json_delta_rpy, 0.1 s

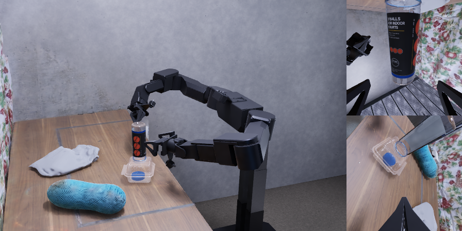R 568 -200 192, 35 79 -50, 68 15 72, 0. L 559 74 213, 58 -82 0, 82 58 0, 99. Base. Camera 989 1549 888, -31 -89 -34, -94 33 0

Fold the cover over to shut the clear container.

{"right": {"grip": 0.01}, "left": {"position": {"x": -0.7, "y": 2.2, "z": 0.2}, "grip": 1.00}}
